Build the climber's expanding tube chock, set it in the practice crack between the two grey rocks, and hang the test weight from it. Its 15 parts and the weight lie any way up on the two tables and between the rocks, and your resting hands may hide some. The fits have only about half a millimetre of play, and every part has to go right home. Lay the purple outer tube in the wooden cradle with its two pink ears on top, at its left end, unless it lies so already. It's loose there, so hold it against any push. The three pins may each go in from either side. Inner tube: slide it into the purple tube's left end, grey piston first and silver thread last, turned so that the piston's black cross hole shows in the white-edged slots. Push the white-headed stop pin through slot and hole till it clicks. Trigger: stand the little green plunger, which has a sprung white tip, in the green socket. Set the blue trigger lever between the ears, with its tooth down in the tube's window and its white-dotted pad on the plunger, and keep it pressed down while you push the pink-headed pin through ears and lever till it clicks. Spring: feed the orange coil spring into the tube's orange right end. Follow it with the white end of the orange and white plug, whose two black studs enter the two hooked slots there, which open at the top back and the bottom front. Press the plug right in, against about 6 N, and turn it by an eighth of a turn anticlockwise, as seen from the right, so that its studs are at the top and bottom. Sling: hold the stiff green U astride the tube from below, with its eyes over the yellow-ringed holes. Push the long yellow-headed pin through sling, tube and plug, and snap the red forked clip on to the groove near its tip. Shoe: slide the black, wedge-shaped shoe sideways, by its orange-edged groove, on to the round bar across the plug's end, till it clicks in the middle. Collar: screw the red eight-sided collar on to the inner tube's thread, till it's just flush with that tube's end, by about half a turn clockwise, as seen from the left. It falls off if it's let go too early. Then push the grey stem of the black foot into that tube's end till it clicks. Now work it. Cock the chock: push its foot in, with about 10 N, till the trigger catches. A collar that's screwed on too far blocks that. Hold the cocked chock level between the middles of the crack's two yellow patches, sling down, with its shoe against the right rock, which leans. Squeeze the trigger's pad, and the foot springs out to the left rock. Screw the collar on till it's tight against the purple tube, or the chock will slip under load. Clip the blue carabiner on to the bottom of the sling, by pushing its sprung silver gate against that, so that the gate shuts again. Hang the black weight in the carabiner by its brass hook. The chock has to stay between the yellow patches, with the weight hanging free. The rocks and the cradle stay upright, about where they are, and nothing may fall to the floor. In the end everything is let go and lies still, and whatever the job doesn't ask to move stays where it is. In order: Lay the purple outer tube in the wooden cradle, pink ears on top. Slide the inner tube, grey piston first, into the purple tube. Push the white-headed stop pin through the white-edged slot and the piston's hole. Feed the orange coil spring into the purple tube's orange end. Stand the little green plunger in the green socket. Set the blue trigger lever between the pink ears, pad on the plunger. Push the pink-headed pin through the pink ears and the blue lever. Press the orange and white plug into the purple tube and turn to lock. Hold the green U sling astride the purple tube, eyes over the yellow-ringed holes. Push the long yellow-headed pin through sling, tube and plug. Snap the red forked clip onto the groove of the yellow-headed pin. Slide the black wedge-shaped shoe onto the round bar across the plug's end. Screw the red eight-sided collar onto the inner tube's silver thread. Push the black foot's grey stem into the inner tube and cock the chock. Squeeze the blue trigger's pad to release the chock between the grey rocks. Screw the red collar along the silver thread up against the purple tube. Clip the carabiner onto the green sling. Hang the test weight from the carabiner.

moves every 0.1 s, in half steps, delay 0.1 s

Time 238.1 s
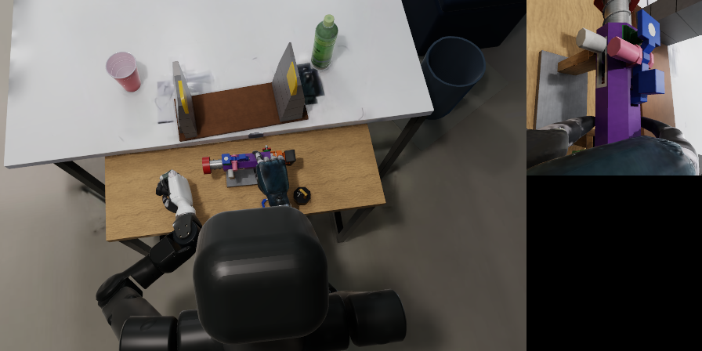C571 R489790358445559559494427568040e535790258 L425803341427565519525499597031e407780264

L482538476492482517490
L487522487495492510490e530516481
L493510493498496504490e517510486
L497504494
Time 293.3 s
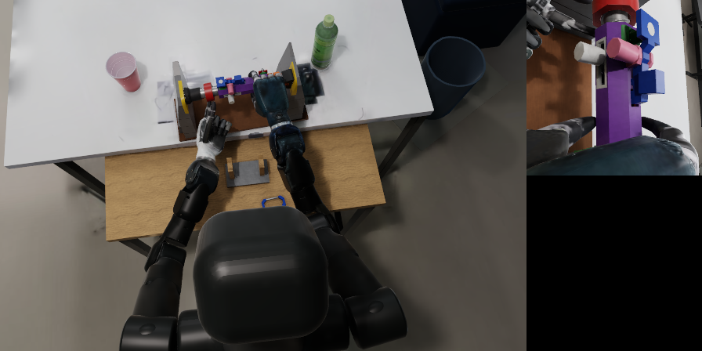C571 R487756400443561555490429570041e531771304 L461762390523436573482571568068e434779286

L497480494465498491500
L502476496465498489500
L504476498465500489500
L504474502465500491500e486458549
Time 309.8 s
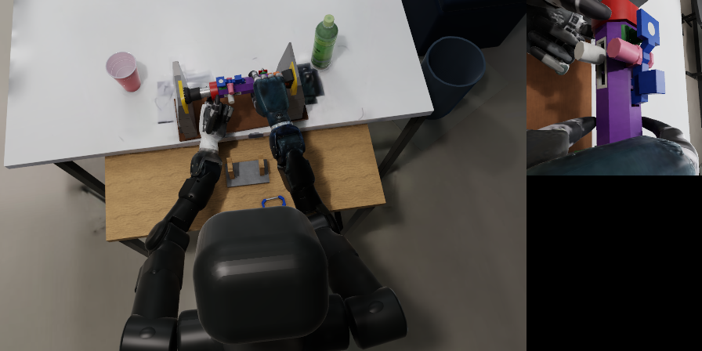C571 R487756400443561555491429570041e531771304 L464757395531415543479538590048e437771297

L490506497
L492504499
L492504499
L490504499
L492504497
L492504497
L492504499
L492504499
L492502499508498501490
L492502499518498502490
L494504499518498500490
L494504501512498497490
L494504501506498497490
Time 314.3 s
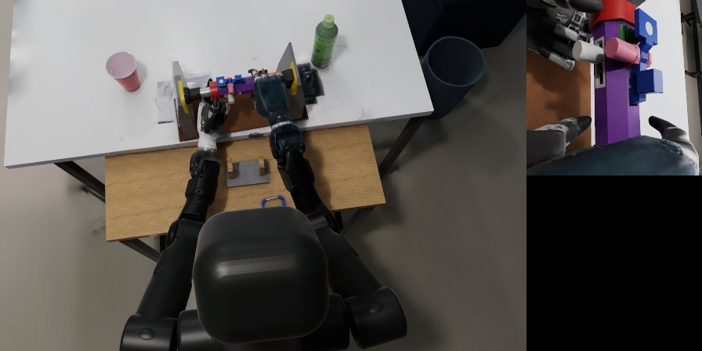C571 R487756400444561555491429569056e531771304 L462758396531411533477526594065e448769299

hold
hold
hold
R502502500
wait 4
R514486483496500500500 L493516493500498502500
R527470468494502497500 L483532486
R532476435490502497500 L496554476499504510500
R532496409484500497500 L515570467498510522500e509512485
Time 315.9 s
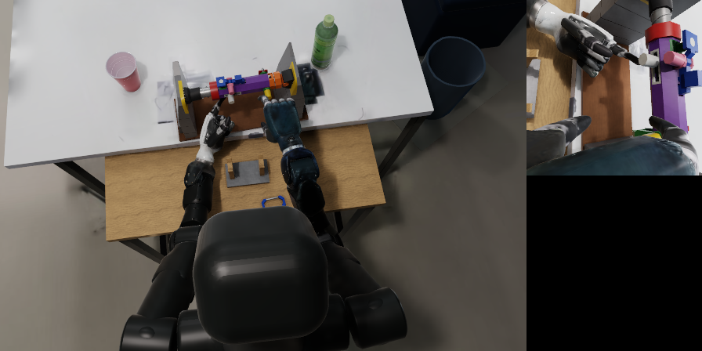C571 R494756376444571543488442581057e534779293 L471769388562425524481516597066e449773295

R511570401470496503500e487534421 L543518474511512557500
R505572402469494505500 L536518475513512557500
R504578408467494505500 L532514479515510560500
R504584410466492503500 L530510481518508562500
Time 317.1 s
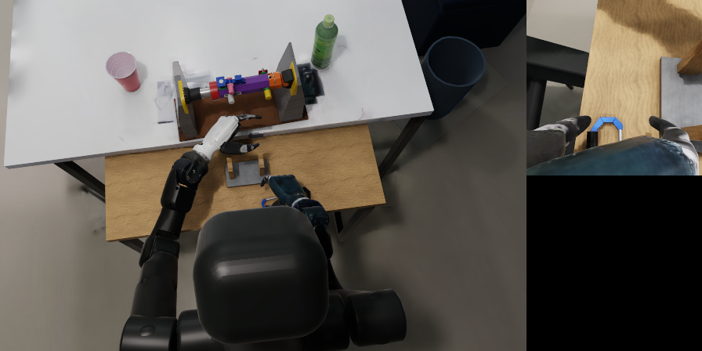C571 R496804334439578487479500598057e537790261 L491773373594534503512460591066e429776288

R501534488490500501500e517502493 L484518434538512542500
R501514494e516502501 L472518429539510538500
R502502498 L448514431537506531500e406492449
L434504430536506523500e393482444
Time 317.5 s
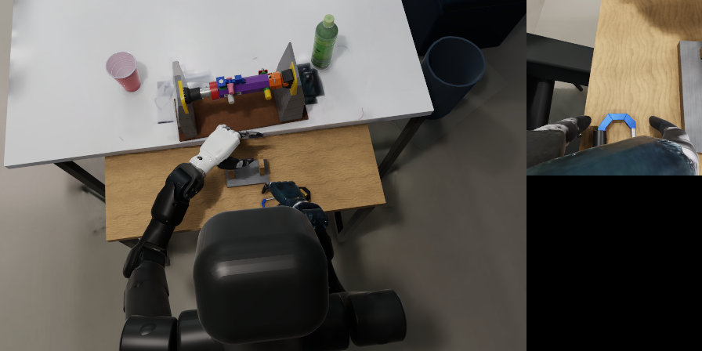C571 R497810332439577482480506598057e539791259 L488774361581558511532442575066e419777281

L413490444534500521500
L406476455533494517500
L410458470531490511500
L411444484530488507500e421458459
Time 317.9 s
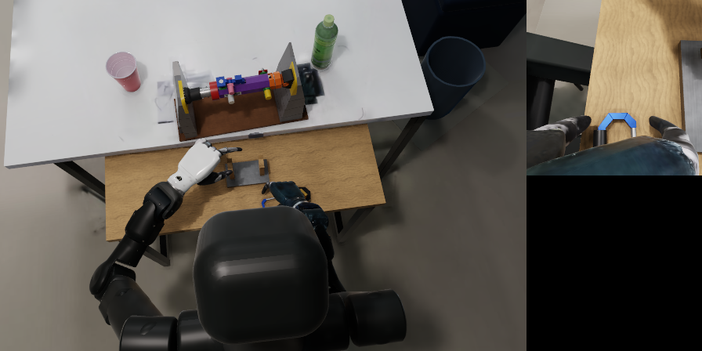C571 R497810332439577482479506598057e539791259 L473770351573563527539429559066e402774271

L430452494522490504500e434456476
L448466499516492505500
L480484498508496501500
L492494499
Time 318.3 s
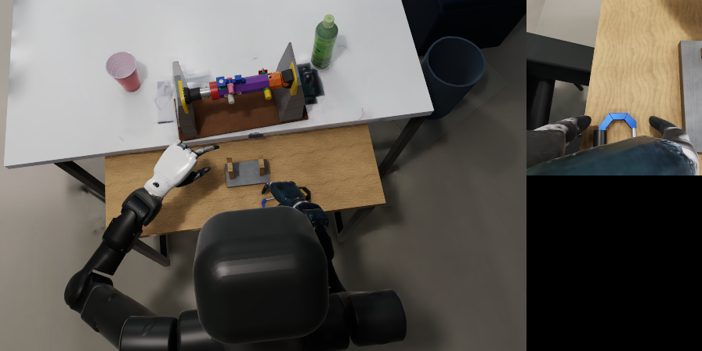C571 R497810332439577482479506598057e539791259 L461761349569560541538422550066e391768266

Le494492501
hold
hold
hold
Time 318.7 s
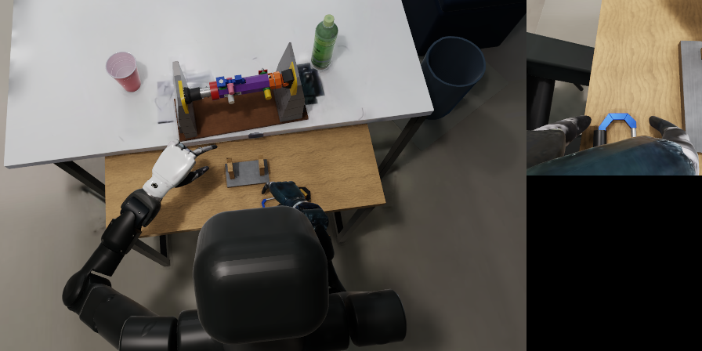C571 R497810332439577482479506598057e539791259 L460761349569559542537422550066e391768266

hold
R504510500
R506518501
R508522501
R506518497
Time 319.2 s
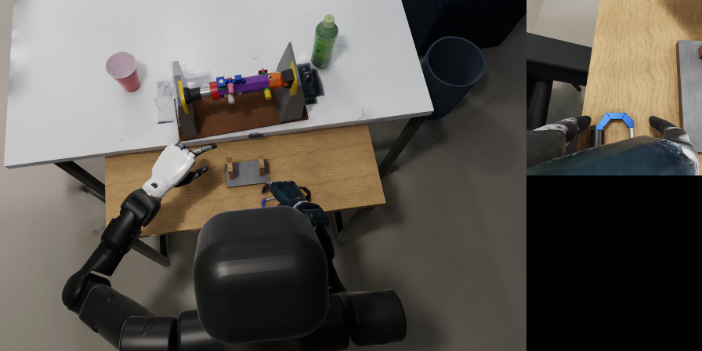C571 R497811333438577483479505598057e540791259 L460761349569559542537422550066e391767266

R506516499
R504518498
R506522499
R506520499500498498500
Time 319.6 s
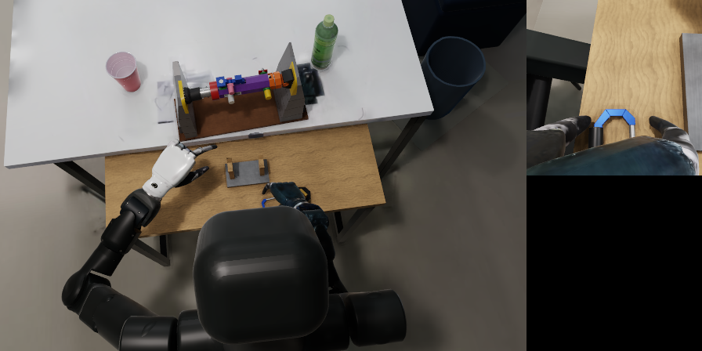C571 R497814333438577483479505598057e541791258 L460761349569559542537422550066e390767266

R506512499
R504506498
R502506498
R502506498
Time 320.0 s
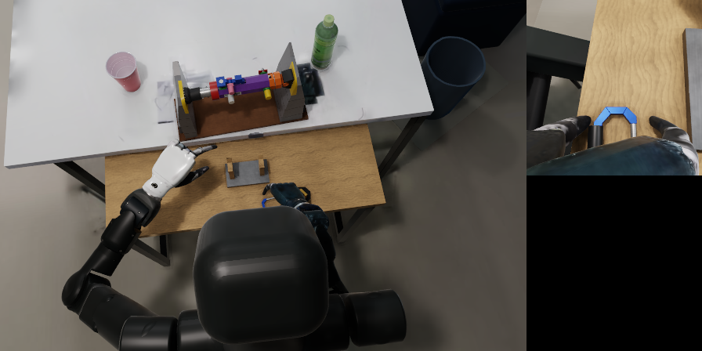C571 R498815333439577482478505598057e541791258 L460761349569559542537422550066e390767266

R502506498
R502504498
R502504498
R502504498
R502504498
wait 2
R502502500498502500460
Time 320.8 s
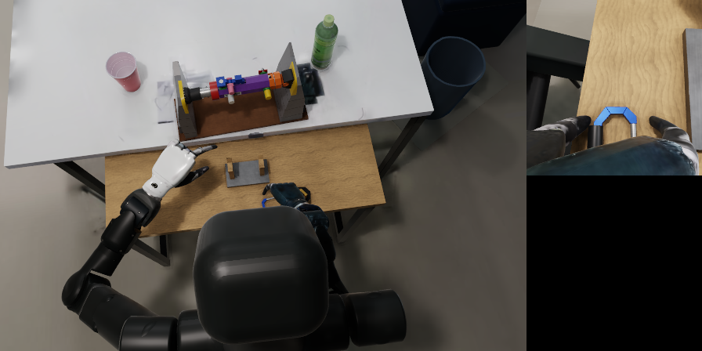C571 R498815333439577483478504598057e541791257 L460761349569559542537422550066e390767266

R502502500498502500460
R500502498500500500462
R498496500502500500478
R498494502
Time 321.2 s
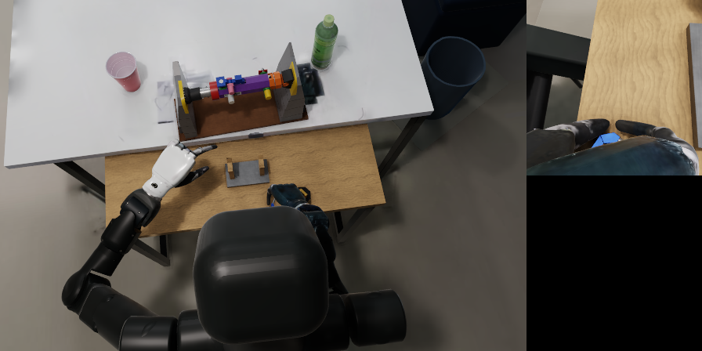C571 R498816332439577482479506597002e541791257 L460761349569559542537422550066e390767266

R498494504
R498494504
R498496502
hold
hold
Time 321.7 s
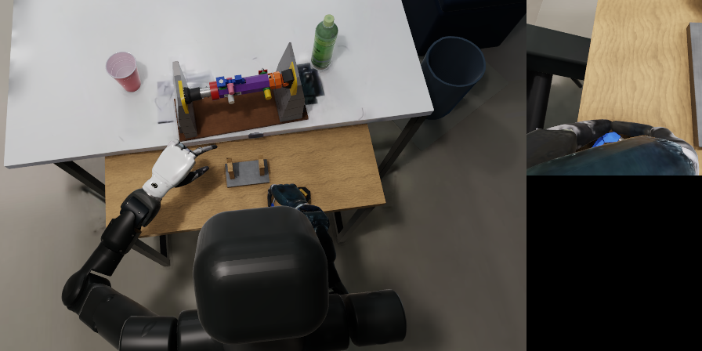C571 R498816332439577482479506598000e541791257 L460761349569559542537422550066e390767266

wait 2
R502472502502498498520 L510510497505508511463
R503444506504496496520 L521520492510518521463
R511424515519488490513 L527536486517526532483
R520418522530480481505 L528546482520532540500e478452542
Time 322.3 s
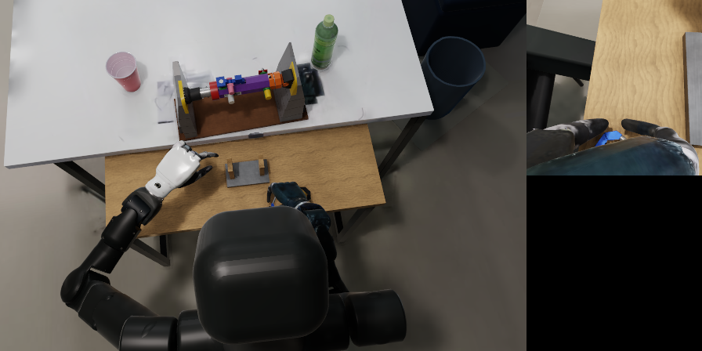C571 R499810333441579483477504597013e542791259 L463763348567563540548423542035e390765268

R534428525539476473500 L524556476518534542500e474442546
R540436528543474470500 L516558475520536546500
R546446524543476468500 L508560475518536546500
R548450522543476466500 L507560472516534542500
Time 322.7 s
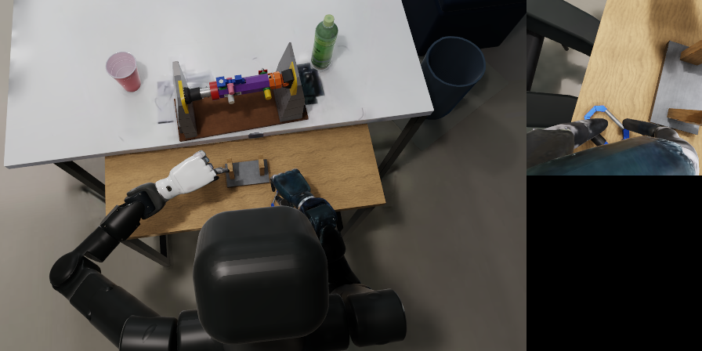C571 R504796336457590496461485591014e550790266 L468775342555576535576437516035e386757276

R549458516543478466500e590484526 L501558472516532542500e490448541
R549462514543478466500e595480519 L496558474516534542500e490442543
R553470513545476464500 L486556473518536544500
R553474511545476464500 L486554473518536544500
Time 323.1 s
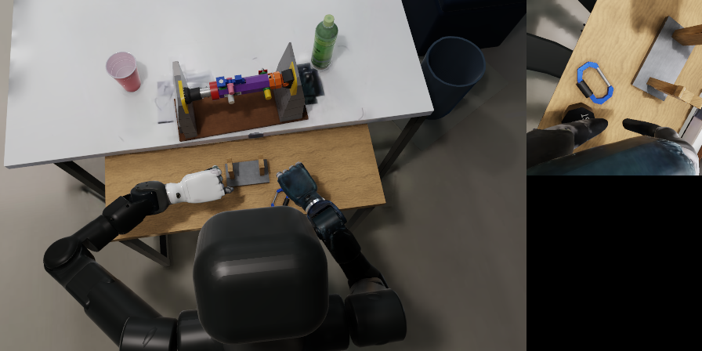C571 R512787340476595520442469576014e565787269 L469787335539586533592462489035e385749283

R552486507543476464500 L484552472518536542500e504452541
R554496505541474464500 L484546476520536540500e506448543
R554510505539474463500e612450486 L483530488517530532500
R558518507539474463500e612440488 L487518493512520523500
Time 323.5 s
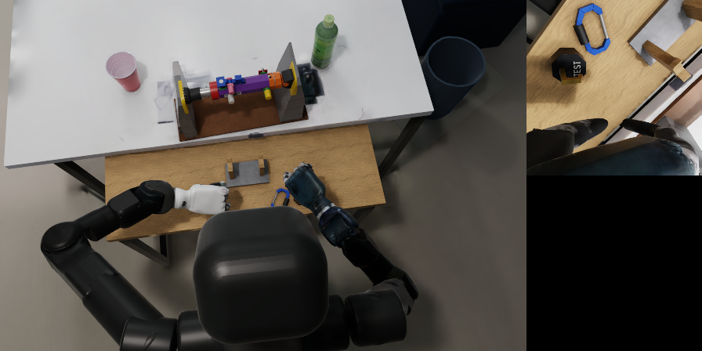C571 R519782342490586549423462551014e581782268 L465798330522590537593492464034e386741290

R565526512538474461500 L492510497507510513500
R569532514536476461500 L500504496e504470520
R567538514532476461500 Le504466522
R567542514530476461500e564444498 L496500504
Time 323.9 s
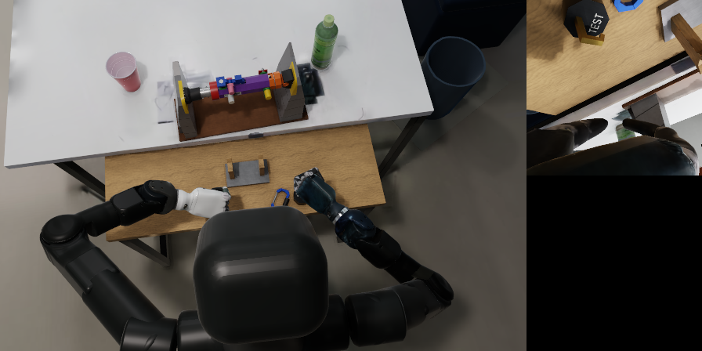C571 R528784345497569572407471523014e598773266 L465800329519590539590499457034e387737293

R567540518530476461500e556444507 L498498504
R566536520528476460500
R555528519519482470500 Le506472519
R541522514512488477500 Le506466521
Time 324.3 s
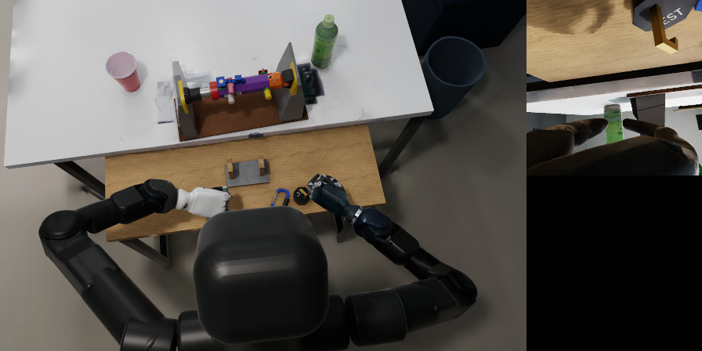C571 R538791348497553585400493501014e607764266 L465800329519590539590500457034e387734295

R521510508507494489500 L496498504
R510504505 L500496504
hold
hold
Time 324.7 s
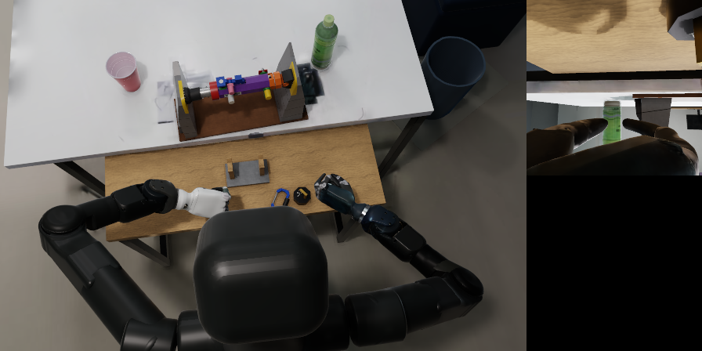C571 R542792349497550587400500497014e609762267 L464800329518590540590501456034e388732296

hold
hold
hold
hold
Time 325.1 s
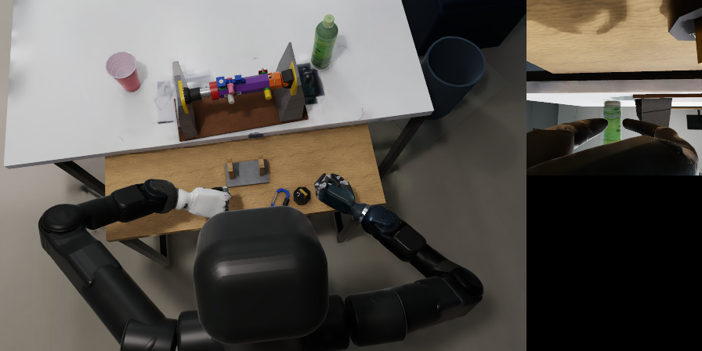C571 R542793349497549587400500497014e609762267 L464800329518590540590501457034e388731297

hold
L526504504
L553508509
L596510509498504498500
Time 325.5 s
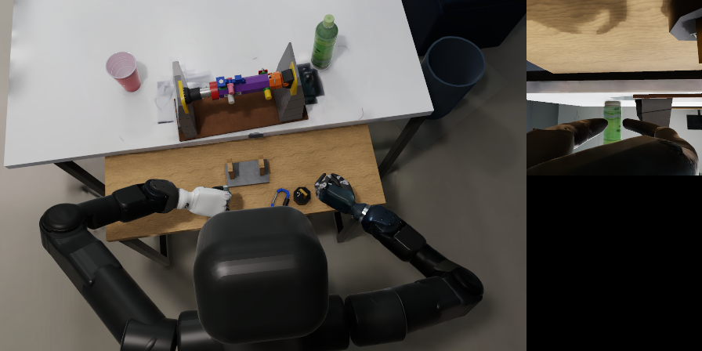C571 R542793349498549587400500497014e609761267 L466801330517590540591501458034e390732298

L622512509498506498500e589520564
L634512508500506498500e603518566
L634512506502508500500
L628520502500508500500
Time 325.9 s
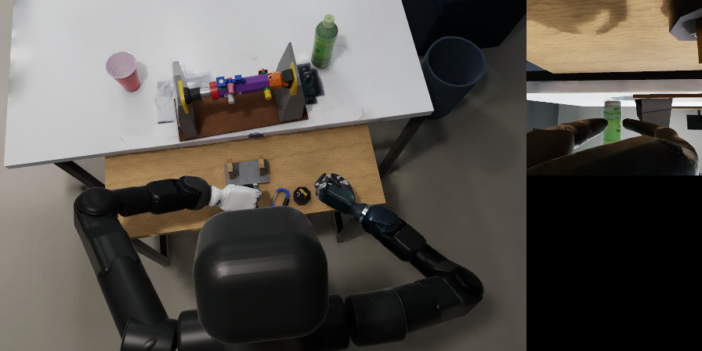C571 R542793349498549587400500497014e609761267 L488803332518590539590501457034e405736308

L625528499500506500500
L597528499
L570528498e573510519
L534518499e541498512
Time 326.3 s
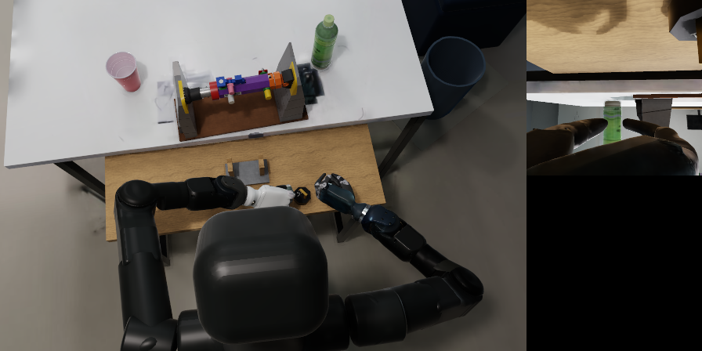C571 R542793349498549587400500497014e609761267 L509808333519590539589500454034e423742314

L510508499
hold
hold
hold
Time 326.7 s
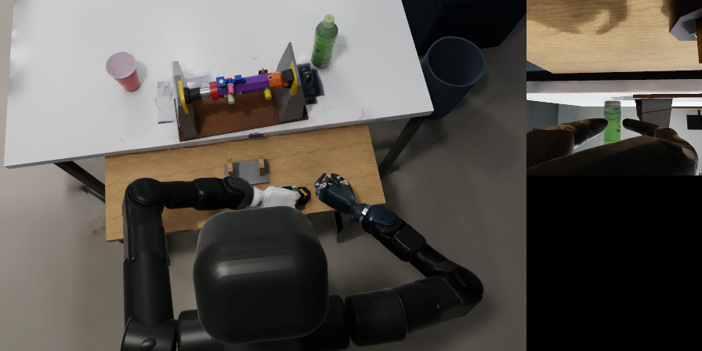C571 R542793349498549587400500497014e609761267 L511810332519590539589501454034e428742315

hold
L504508502500502498500
L506516503
L506518501
L507514495
L506512497
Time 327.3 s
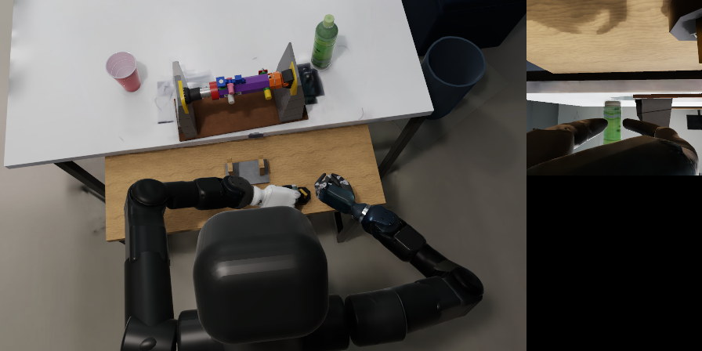C571 R542793349498549587400500497014e609761267 L512812334519590539589501454034e429743315

L504514500
L504518500e516502501
L504516498e516500503
L502510496
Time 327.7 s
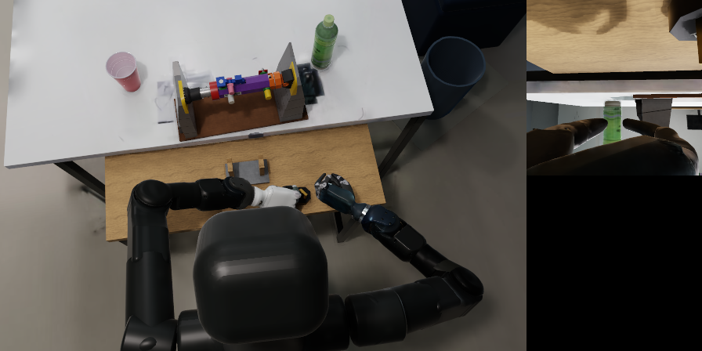C571 R542793349498549587400500497014e609761267 L512814334520590539589500454034e430744315

L504504498
L502504498
L502504498
L502502496
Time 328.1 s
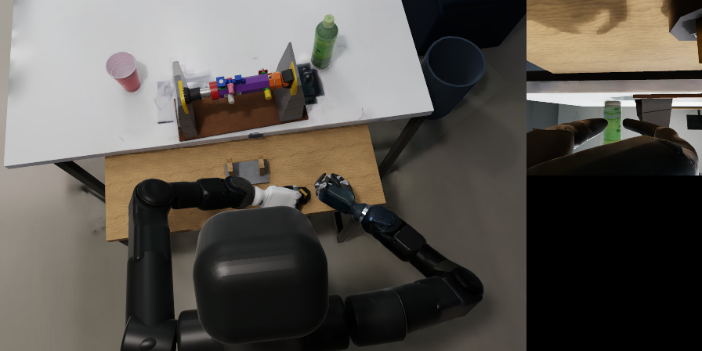C571 R542793349498549587400500497014e609761267 L513814334520590539589500453034e431743315

L502502496
L502504496
L502504496
L502502496
L502502496
L500502496
L502502496
L502502496
L500502496500502500467
L500502496500502500467
L498500502500500500490
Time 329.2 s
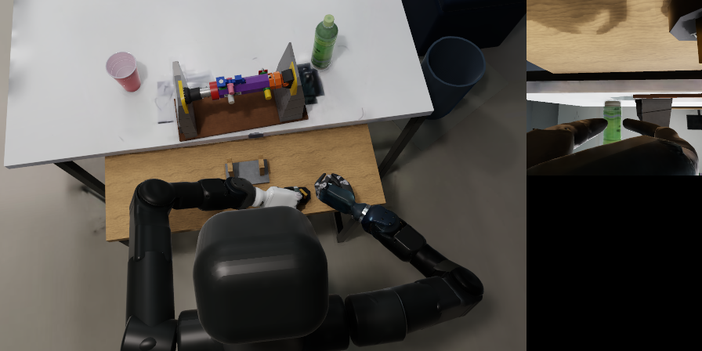C571 R542793349498549587400500497015e609761267 L513815334520590539588500453013e431743316

L498498504500500500490
L498498504500500500490
L498498504
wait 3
L500472502498496498490
L498446504496494498490
L502424500485484485490
L510414499476474472490
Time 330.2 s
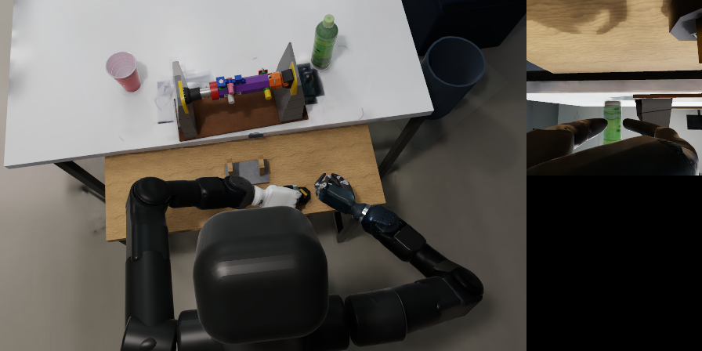C571 R542793349498549587400500497015e609761267 L513809333520591536590497457013e429741316

L509420493469470467490
L507426489467470469490
L507428487465472469490
L507426487465474469490
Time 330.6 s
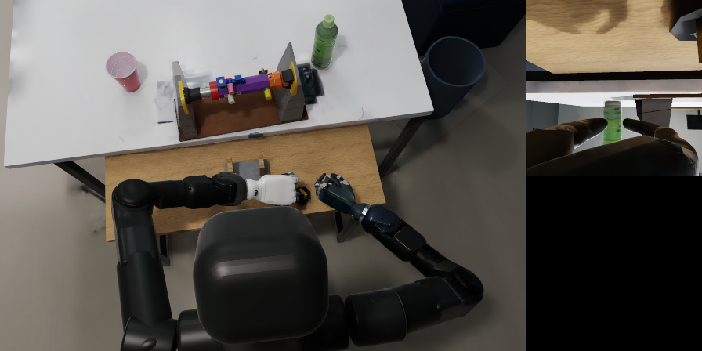C571 R542793349498549587400500497015e609761267 L515793333534592521593470480013e420741314

L505428488463474469490
L505428488463476469490
L505432486461476470490
L505432486459478470490
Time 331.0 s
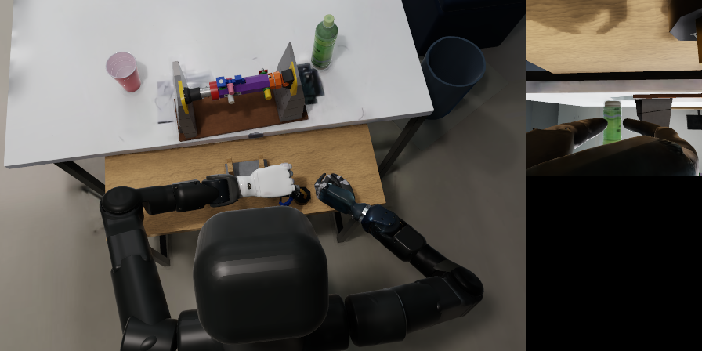C571 R542793349498549587400500497015e609761267 L516779332551586504586449508013e414743310

L503434486457478470490
L503436490457478470490
L503440490455480470490
L505442488455482470490
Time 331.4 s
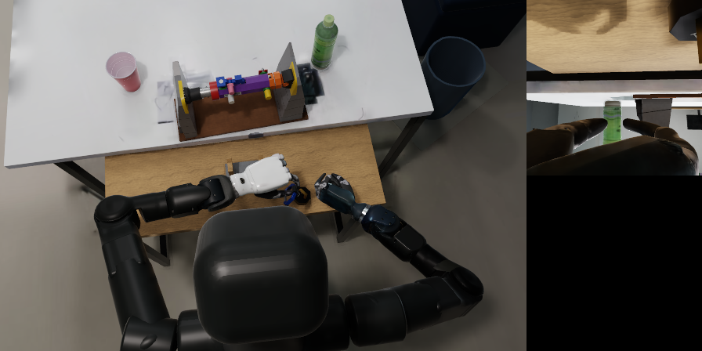C571 R542793349498549587400500497015e609761267 L517766331568572488570441539013e411748306

L505448492453480470490e503550468
L505452494451480469490e509558467
L506460499447482469490
L508464501446482471490
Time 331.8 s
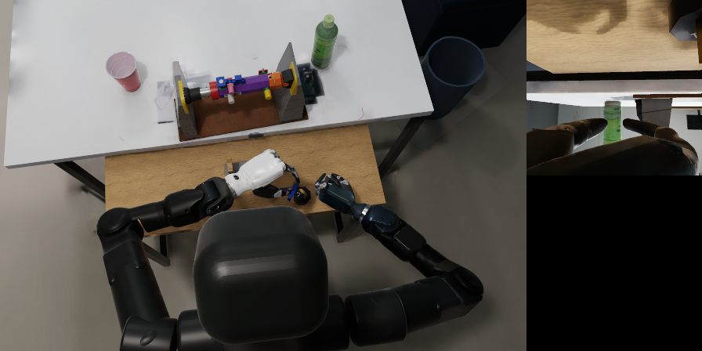C571 R542793349498549587400500497015e609761267 L516757332583551478550448569013e411756301

L507472507446482473490
L509476509444482471490
L509486517444480475490e494446540
L510494523446480477490
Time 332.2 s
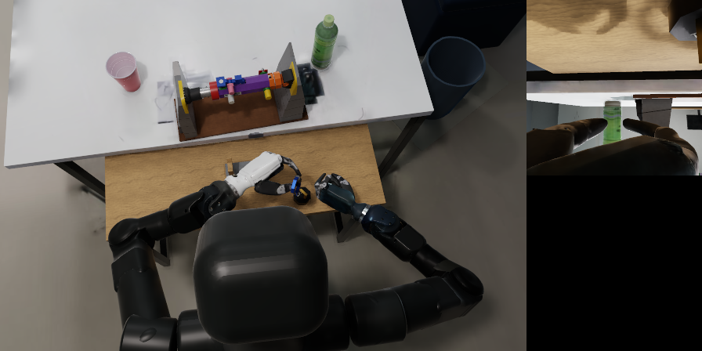C571 R542793349498549587400500497015e609761267 L518753334594522475531475592013e415762298

L507502533457482488490
L513496535453482482490
L517510532448482479490e527502512
L512516541449478481490
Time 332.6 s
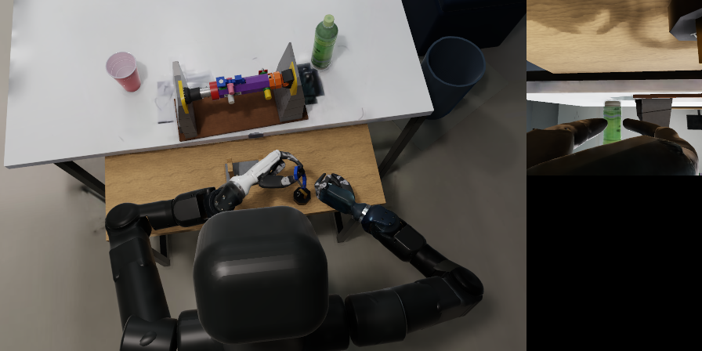C571 R542793349498549587400500497015e609761267 L518753340598502483517504598013e415755304

L510516549453478482490
L511512553454476478490
L505520555454474478490e534510505
L501522554454474480490e529502509
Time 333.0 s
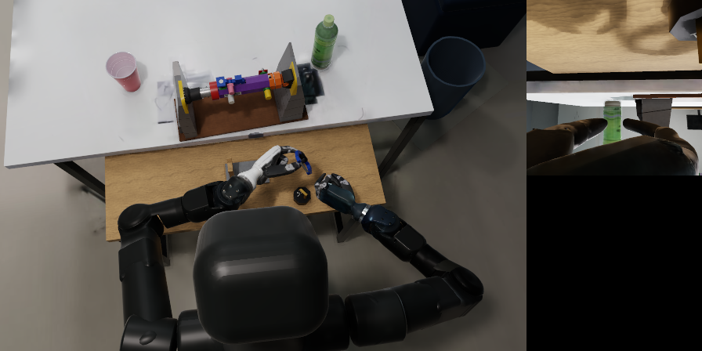C571 R542793349498549587400500497015e609761267 L520758351599484504503542591013e422758305

L495520560457474482490
L492514566460470480490
L488514567462468478490
L486520565462468478490e527494510
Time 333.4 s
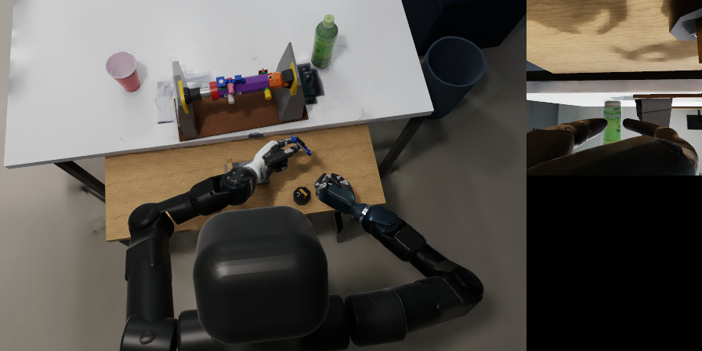C571 R542793349498549587400500497015e609761267 L518763363593477530493568573013e428759305

L478522564464466479490e521486516
L476518566469468483490
L472520566470466481490
L468520565470464481490
